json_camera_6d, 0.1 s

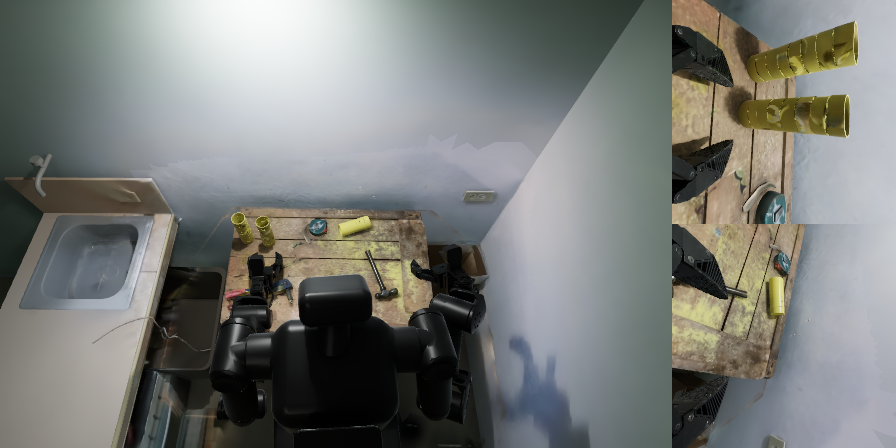R 306 106 1315, -27 -38 89, 95 -26 18, 95. L -274 115 1503, -4 -54 84, 100 -4 2, 70. Camera 1396, 0 -49 -87
{"right": {"position": [0.306, 0.106, 1.315], "rotation": [-0.162, -0.890, -0.426, 0.950, -0.257, 0.176], "gripper": 0.095}, "left": {"position": [-0.274, 0.115, 1.503], "rotation": [-0.023, -0.838, -0.545, 0.999, -0.043, 0.024], "gripper": 0.070}}

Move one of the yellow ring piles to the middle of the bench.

{"right": {"position": [0.306, 0.106, 1.315], "rotation": [-0.162, -0.890, -0.426, 0.950, -0.257, 0.176], "gripper": 0.095}, "left": {"position": [-0.273, 0.103, 1.517], "rotation": [-0.027, -0.838, -0.545, 0.999, -0.046, 0.022], "gripper": 0.065}}
